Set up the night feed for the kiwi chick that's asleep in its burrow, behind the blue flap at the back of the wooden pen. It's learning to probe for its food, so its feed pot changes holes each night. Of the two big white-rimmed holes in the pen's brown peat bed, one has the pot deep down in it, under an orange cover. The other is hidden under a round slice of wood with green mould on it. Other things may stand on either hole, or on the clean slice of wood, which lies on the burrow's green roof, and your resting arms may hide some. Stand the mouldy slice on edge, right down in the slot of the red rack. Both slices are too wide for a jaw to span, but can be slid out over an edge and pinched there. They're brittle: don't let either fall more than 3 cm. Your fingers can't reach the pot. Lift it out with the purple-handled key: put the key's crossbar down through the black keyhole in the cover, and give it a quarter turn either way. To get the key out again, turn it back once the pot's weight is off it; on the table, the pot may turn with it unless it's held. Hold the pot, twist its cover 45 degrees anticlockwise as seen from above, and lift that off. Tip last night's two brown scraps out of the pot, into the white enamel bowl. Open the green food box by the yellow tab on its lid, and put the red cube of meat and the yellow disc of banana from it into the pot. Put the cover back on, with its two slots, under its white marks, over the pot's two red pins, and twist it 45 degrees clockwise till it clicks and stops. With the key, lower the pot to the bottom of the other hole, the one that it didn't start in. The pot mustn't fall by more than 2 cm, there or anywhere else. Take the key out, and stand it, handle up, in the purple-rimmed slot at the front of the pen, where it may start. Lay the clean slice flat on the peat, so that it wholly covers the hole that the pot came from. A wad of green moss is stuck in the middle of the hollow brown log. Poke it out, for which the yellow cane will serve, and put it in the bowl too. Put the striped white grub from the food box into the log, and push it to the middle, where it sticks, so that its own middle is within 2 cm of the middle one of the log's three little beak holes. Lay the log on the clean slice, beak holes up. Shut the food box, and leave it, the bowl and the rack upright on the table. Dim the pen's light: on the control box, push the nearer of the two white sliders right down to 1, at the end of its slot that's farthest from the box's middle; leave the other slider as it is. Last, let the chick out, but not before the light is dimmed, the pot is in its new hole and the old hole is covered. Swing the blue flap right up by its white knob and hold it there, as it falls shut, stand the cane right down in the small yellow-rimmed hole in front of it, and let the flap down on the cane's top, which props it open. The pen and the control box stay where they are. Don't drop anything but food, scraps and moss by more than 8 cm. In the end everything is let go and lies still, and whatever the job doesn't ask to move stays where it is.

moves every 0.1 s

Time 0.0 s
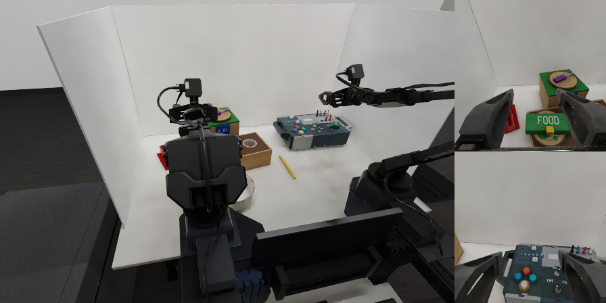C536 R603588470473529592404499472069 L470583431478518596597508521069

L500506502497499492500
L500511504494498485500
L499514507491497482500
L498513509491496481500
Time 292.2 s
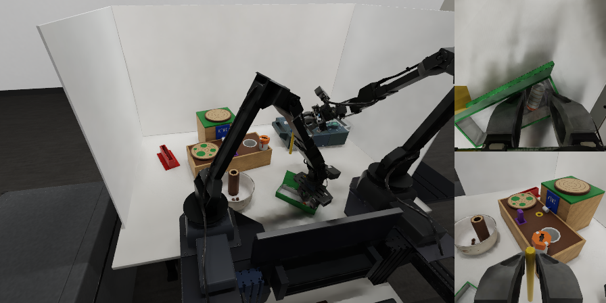C536 R565609443411544513486501401011 L579664390515599507544500410029

L503499501500500499494
L501500500499500500494
L501499500500500500488
L500500500500501500488
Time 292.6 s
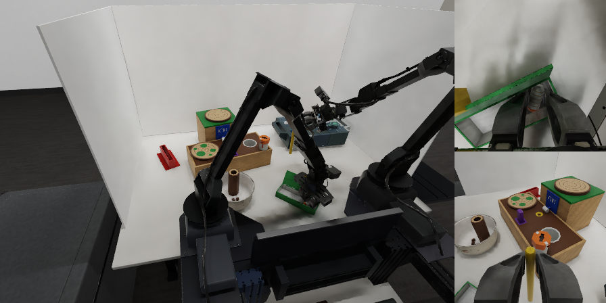C536 R565609443411544513486501401011 L580664390515599507544500410019

L500500500500501500489
L500500500500500500490
L500500500500500500490
L501499500500501500494
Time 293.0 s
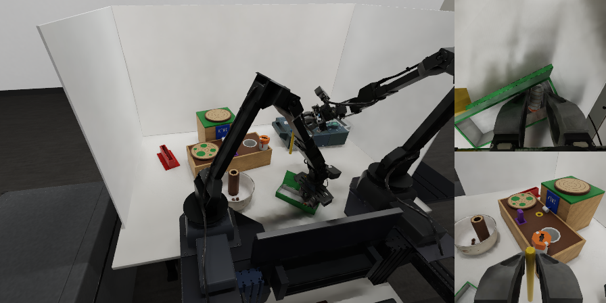C536 R565609443411544513486501401011 L580664390515599507544500410018

L500499501500501500494
L500500500500500500494
L500499500500500500504
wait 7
L496486498
L493471496
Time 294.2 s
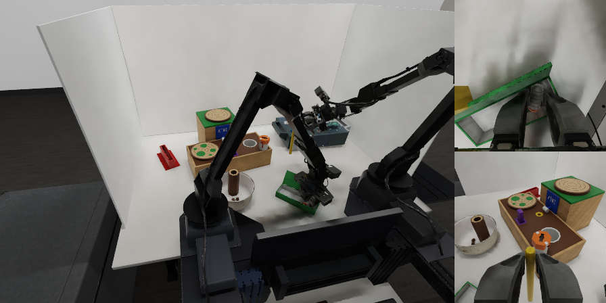C536 R565609443411544513486501401011 L579661390515599507544500410018

L490459495500500500500
L492470495
L496472496
L500469498500500499500
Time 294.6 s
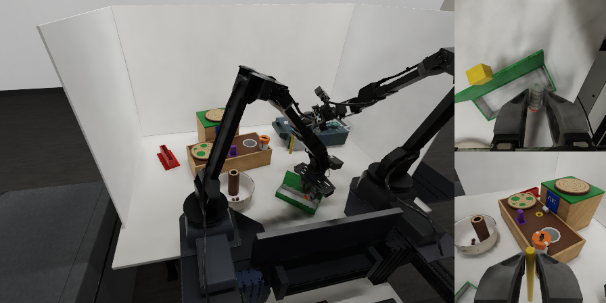C536 R565609443411544513486501401011 L577651389515599507544500410018

L505462499
L509458500501500496500
L495471508506502496500
L480484516510504495500
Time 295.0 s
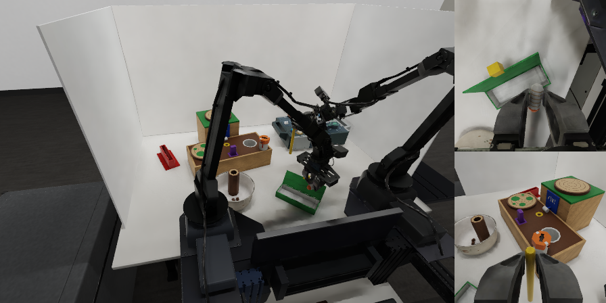C536 R565609443411544513486501401011 L577639390518598511542502409018

L472494519511504496500
L471493526513504495500
L472490530515505493500
L478490527513504493500
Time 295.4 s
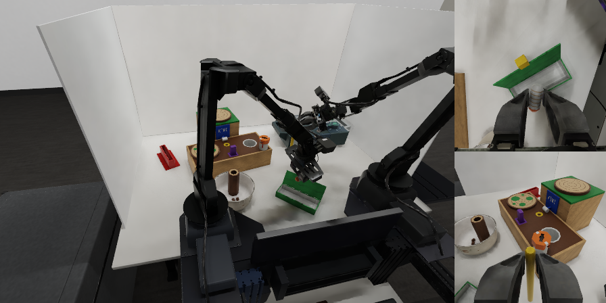C536 R565609443411544513486501401011 L568636399526593525537514408018

L477489526512504493500
L475489528513503493500
L475489529513503493500
R506496497502501496490 L473489529512503493500
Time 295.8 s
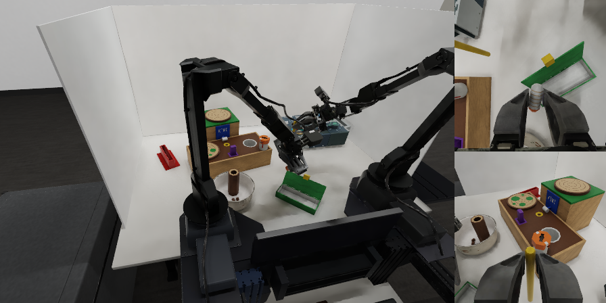C536 R566609443412545513486501401011 L561631409535586538535526410018

R512493494502504491490 L472490528512503494500
R517491492504505488490 L469490530512502494500
R512495492503502491490 L478494520508502496500
R509496491504501491490 L478495520507501496500
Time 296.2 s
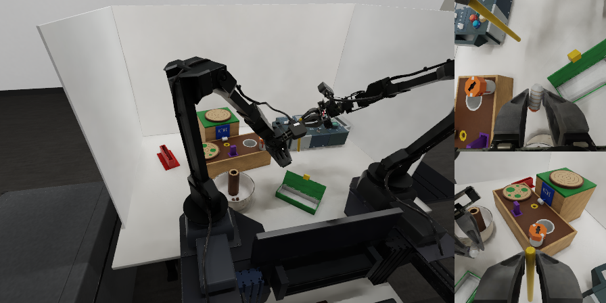C536 R570606442418554519481506402011 L553627418542577548534536413018

R507496489504502489490 L476494522508502496500
R507494488506502488490 L470492527509501495500
R504496490505501491490 L476495520506500496500
R498496489506499491490 L477495520506501497500
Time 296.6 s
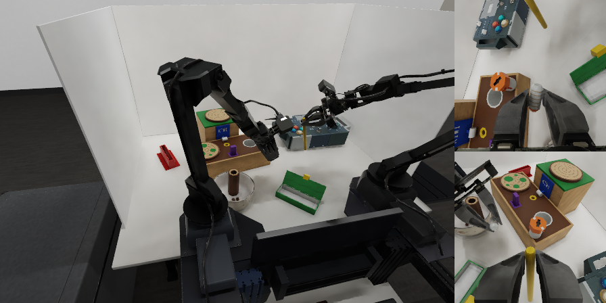C536 R572603438425562524480513403011 L545623427547569556535543417018

R493495487507499490490 L476494521507502497500
R489493485509498489490 L471492526508502497500
R491492491508498493490 L477496519505501497500
R483490491509496495490 L478496518504502497500
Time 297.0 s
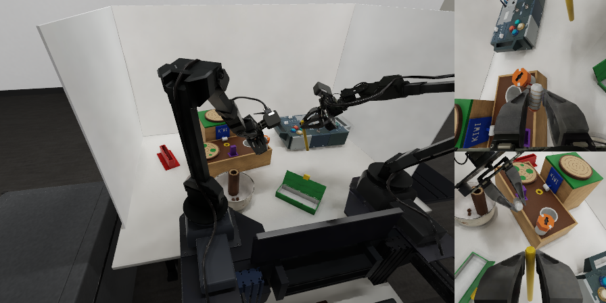C536 R569603432432568527483521404011 L537619435550561561534550421018

R475489490510496496490 L476495520505503497500
R466488484512494497490 L470493526506503497500
R473489490510495498490 L477495520504502498500
R473489490510495501491 L474498512503505498500
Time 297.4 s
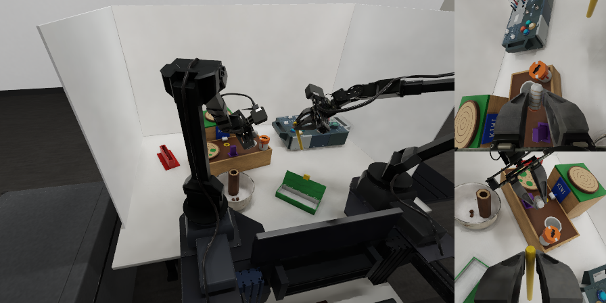C536 R561601427433568529489530405011 L528617442554556563532555423018

R470487490511496504491 L469500506503509497500
R462486483511494506491 L459501505502510496500
R472488489509495504491 L471501504501506497500
R473488490507495506491 L477507490497507497500
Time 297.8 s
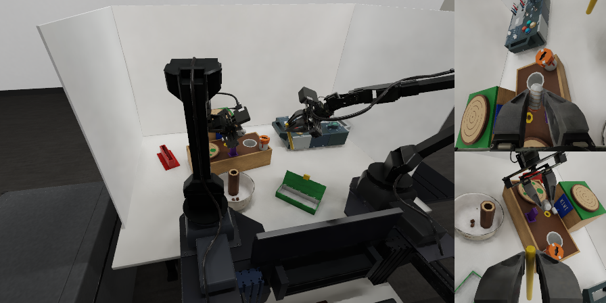C536 R552599422430563532492538408011 L517616443562553559525557422018

R471487490506496508491 L481511478495509496500
R465485484506495511491 L473514472493508495500
R472487487505495508491 L479514477493505496500
R476487489505494507491 L483515474491505494500
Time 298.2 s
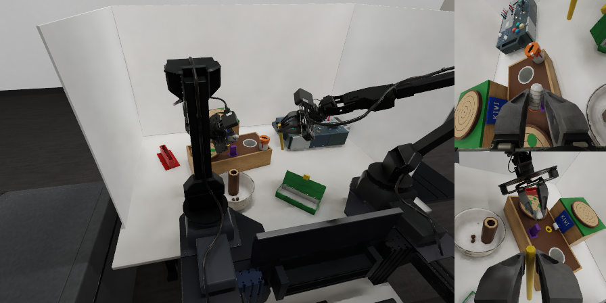C536 R544597417424556532492540409011 L509619436568553550519553418018

R476488490503494508491 L483517468489505493500
R473488487502494509491 L478518464487505491500
R479488490501495507491 L485514473490503493500
R477488488500495508491 L487513472488503490500
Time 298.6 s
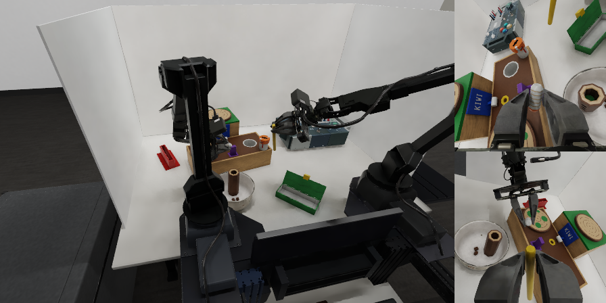C536 R538596414419551528493540408011 L502623427575553540517543411018

R473488485499494510491 L487515467486503488500
R474488486498494510491 L485513471487502488500
R469485483496492511491 L485512471486502486500
R464482480494490512491 L485513469485503484500
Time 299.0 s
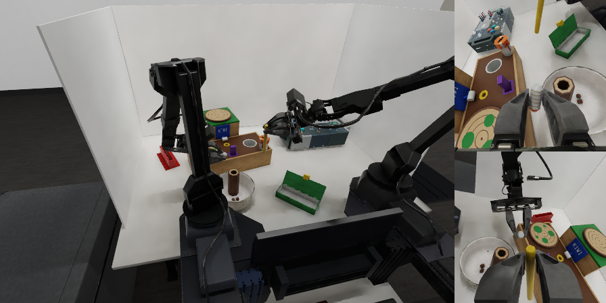C536 R530594410413544521495534406011 L497628417583548529517528405017

R470484483495491509491 L488509478489501487500
R469486484495489507491 L488507479489501486500
R463487483492487507491 L488508477488502484500
R469489487494489506491 L489506482491501487500
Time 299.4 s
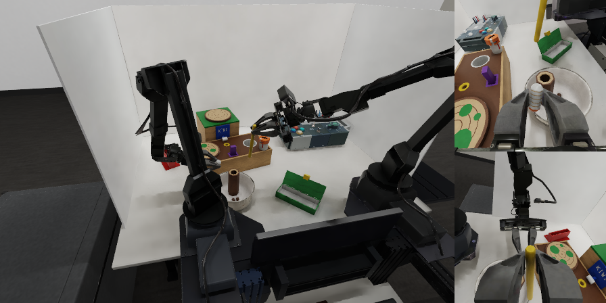C536 R519591404408538506504524403011 L492631410590538521517513402017

R468492494492489504491 L488506480491501485500
R467495499489490502491 L489507478490502483500
R473496502491492501491 L491505483492501485500
R478497504494492500491 L496502490495500491500
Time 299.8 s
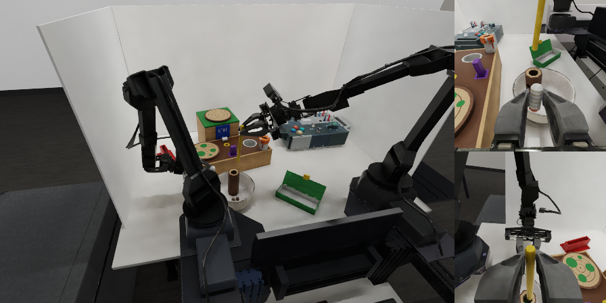C536 R510592403408538492513511402011 L488633404595526516516502401017

R480498505494493499491 L501499495497500496500
R481499507494494499491 L502499497498499497500
R484498507495495499491 L502499498
R487497505496496499491 L502499498
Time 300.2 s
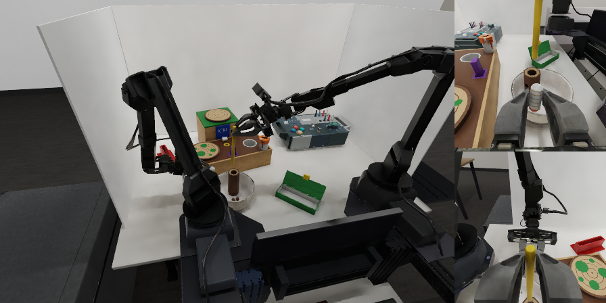C536 R504594405410540483519503402011 L488633404596525515515501401017

R490494503498497501491 L502499498
R494493503 L502499498
R497492502 L501499499
R498491502 L502498499
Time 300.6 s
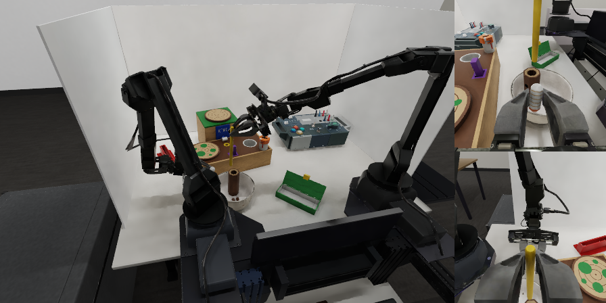C536 R503595405410540481521501402011 L488633404596525515516500401017

R498491502 L502499499
R499494501500499501491 L502499499
R501496500 L502499499
R501499500500500500491 L501499499
R503501500 L501499499
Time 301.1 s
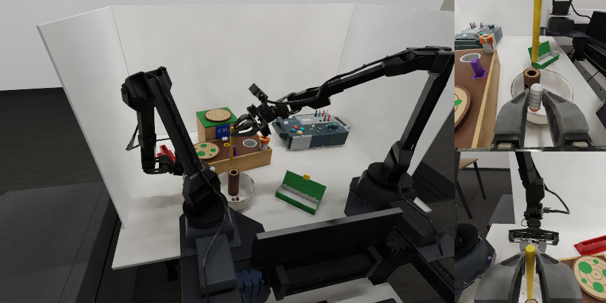C536 R503595405411541481521501402011 L488633404596524515516500401017

R504503499499500499491 L501499498
R503502499
R502498500 L502498499
R501498499 L502499499
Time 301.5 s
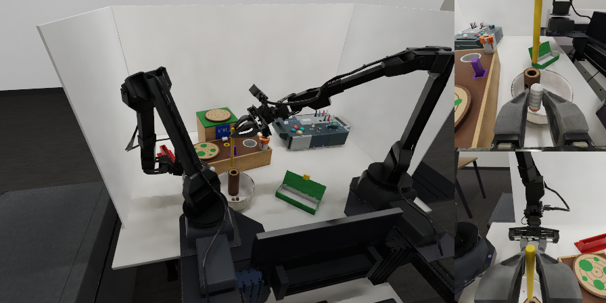C536 R503596405411541481521500402011 L488633404596524516516500401017

R501498499 L502499499
R501498499 L502499499
R501498499 L502499499
R501498499 L502499499
R501498499 L502499499
R501498499 L502499498
R501498500 L502499499
R501498499 L501499499
R501497499 L502499499
R501498499 L501499499
R501498500 L502499499
R501498499 L502499499
R502504501 L502499499
R503507503 L502499499
R503510503 L502499498
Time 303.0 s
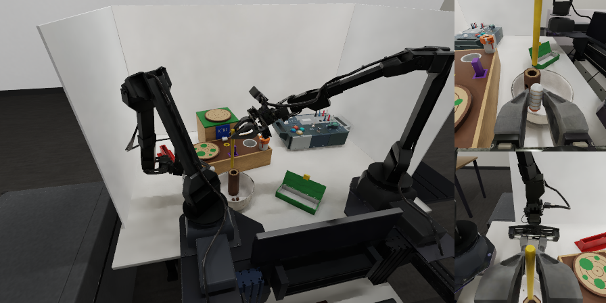C536 R504598405411541481521500402011 L488633404596524516516500401017

R502505503 L502499499
R503505502
R503505501500499500490
R503507502
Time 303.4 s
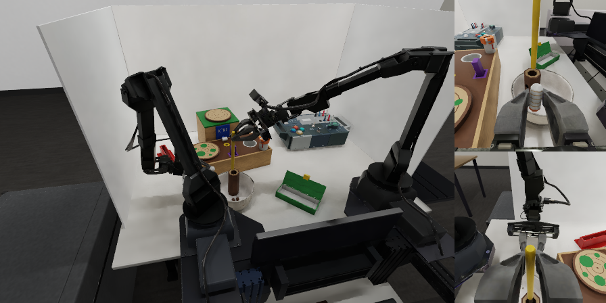C536 R504600406411542481521500402011 L488633404596524516516500401017

R503507503
R502506503 L501500498
R502503502
hold
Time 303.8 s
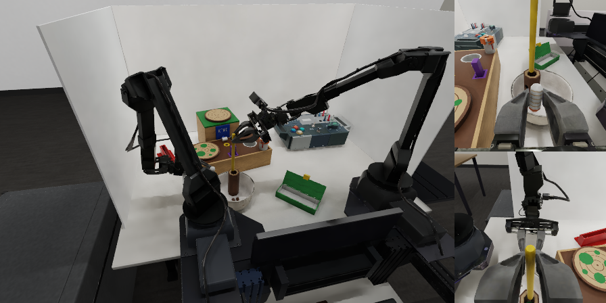C536 R504602407411542481521500402011 L488633404596524516516500401017

R502499499
R501498500
R501499499
R502498500
R502498499
R501497500
R501497500
R501498500
R501497500
R501497500
R501498500
R501497500
R502502499
R502508499
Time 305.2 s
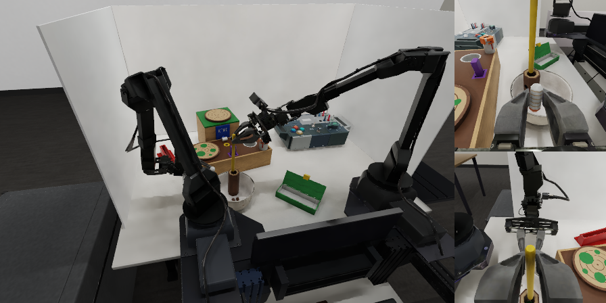C536 R504603407411542481521500402011 L488633403596523516517499401017

R502512499
R502513499
R502513499
R502514500
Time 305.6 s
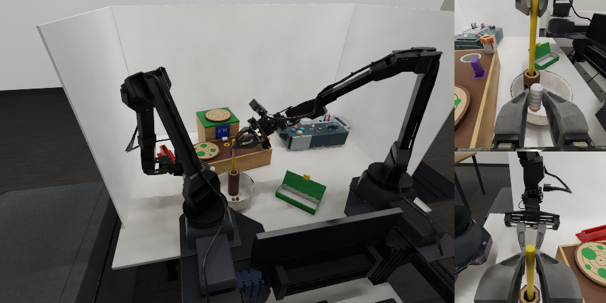C536 R505609407411542481522501402011 L488633403596523516517499401017

R501515500
R501514500
R501513500
R501513500
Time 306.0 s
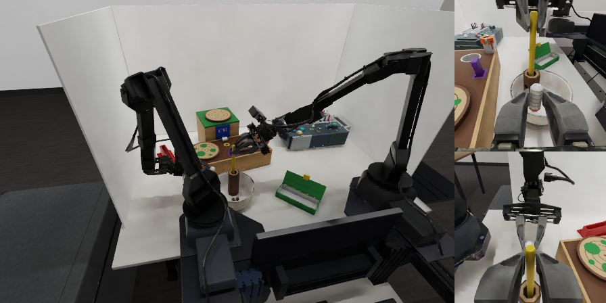C536 R504614407411542481522501402011 L488633403596523516517499401017

R502513500
R502514500
R502513500
R501510500
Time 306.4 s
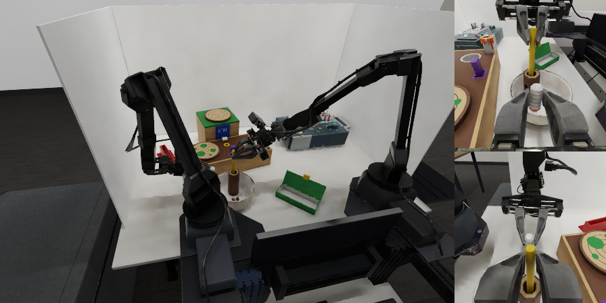C536 R505620407411542481521501402011 L488633403596523516517499401017

R501507500
R501503500
R502503499
R502504499
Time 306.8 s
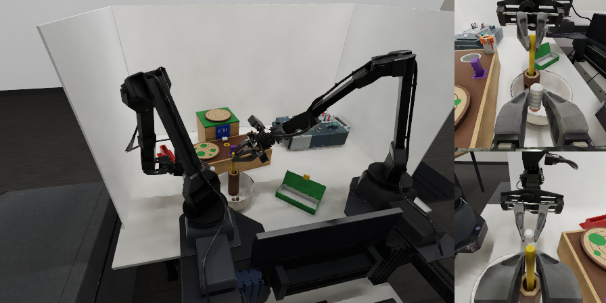C536 R505623407411542481521500402011 L488633403596523516517499401017

R502505500
R502505500
R501502500
hold
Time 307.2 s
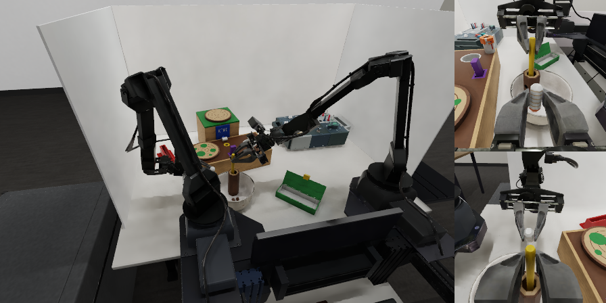C536 R504623407411541481521500402011 L488633403596523516517499401017

R503502499
R503501499
R502501500
R502502499
R503501499
R503502499
R503502499
R503502499
R503502499
R503502499
R502502500
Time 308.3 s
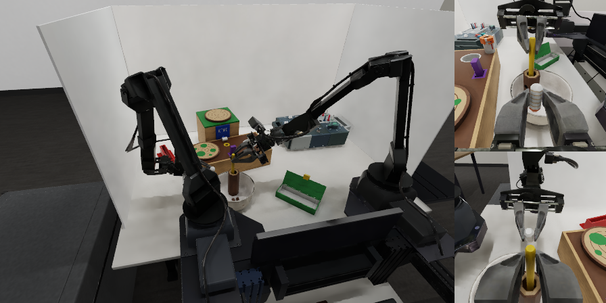C536 R504623407411541481521500402011 L488633403596523516517499401017

R502501500
R502502500
hold
R498486502501500501490
R494471504502500503490
R491463506502501505490
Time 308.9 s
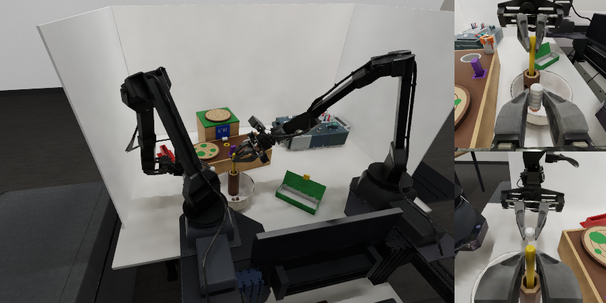C536 R505622407411542481521500402011 L488633403596523516517499401017

R491458504502500506490
R492457503502500505490
R494458501502500504490
R494458499502499504490
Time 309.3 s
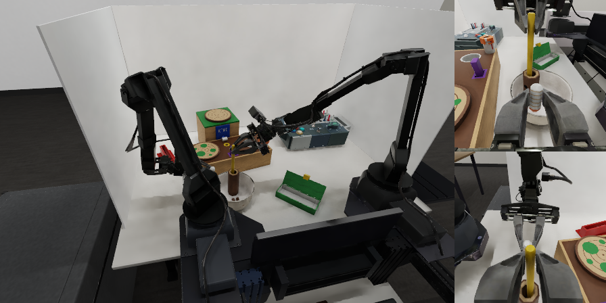C536 R504613408411542481521501402011 L488633403596523516517499401017

R495457499502499504490
R495456498502499505490
R495455498502499505490
R495455498502499505490
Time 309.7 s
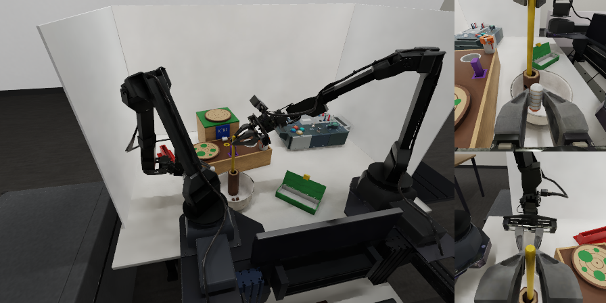C536 R505604408411541481521501402011 L488633403596523516517499401017

R497460497502499504490
R499467497501499502490
R512479499 L514495503501500496500
R524488502501499502490 L528491505501500492500
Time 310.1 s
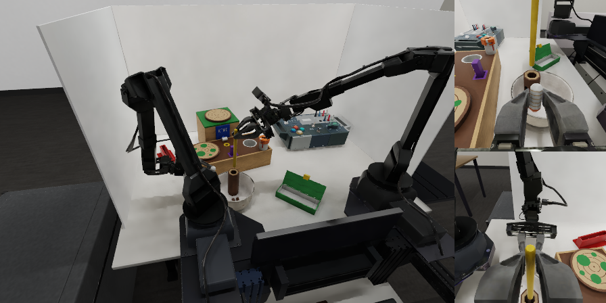C536 R507598407411541480522501402011 L490632404596521517518499402017

R534496505500500501490 L537488506502501490500
R525498506 L528491504501501492500
R512494503 L524492503501500493500
R502492499 L522493503501500493500
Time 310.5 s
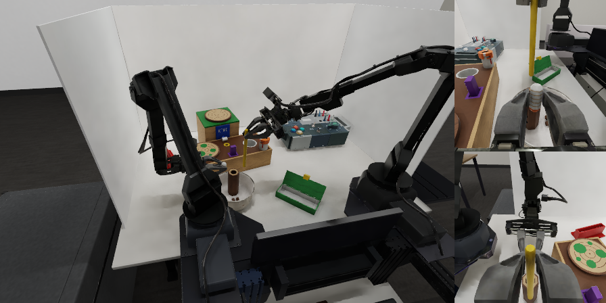C536 R515599409411542481521500402011 L501629406598511517517500401017

R499492499 L523493503501500493500
R499492498 L520494503501500494500
R499492498 L517495502501500496500
R499492499 L513496501501500496500
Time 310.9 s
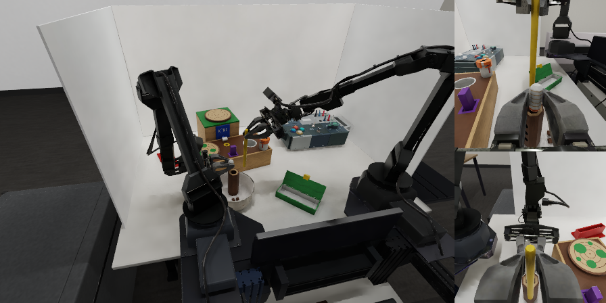C536 R515599409411542481521500402011 L506627407598505517517500401017

R499492499 L511496501501501497500
R499492499 L510497500500500497500
R499494499 L507498500
R499494499 L504499499
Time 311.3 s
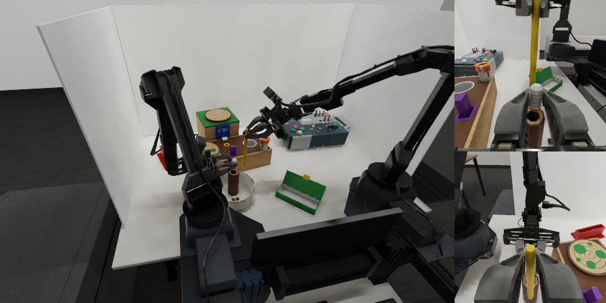C536 R515599409411542481521501402011 L509627407599503517517500401017

R499498500499500500490 L502499499
R499499500 L502500499
R499502500 L502499498
R498501499 L502500499
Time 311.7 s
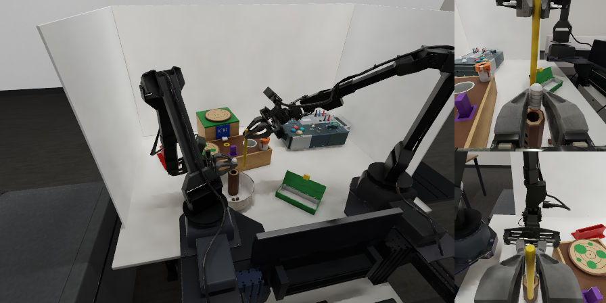C536 R515599409411542481521501402011 L509626407598503517517500401017

R498501499 L502500499
L502500498
L502500499
L502499499
L502499499
L502500499
